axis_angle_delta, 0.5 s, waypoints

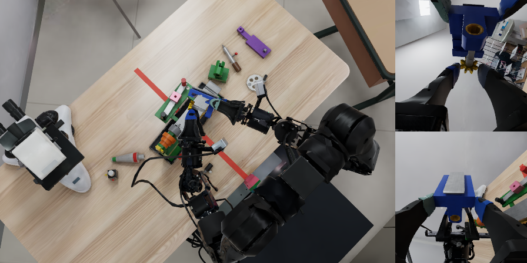R 282 -33 300, 92 39 -2, 13 -36 -92, 56. L 311 25 280, 67 -65 35, 13 -37 -92, 27. Camera 67 239 1402, 17 -16 -97, -69 -72 0

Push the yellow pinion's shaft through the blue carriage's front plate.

right position: 0.0 0.0 0.0; rotation: 0.72 0.38 -0.58 0.1; gripper: 4.5
left position: -0.5 0.0 0.2; rotation: -0.42 -0.67 0.61 0.6; gripper: 1.5
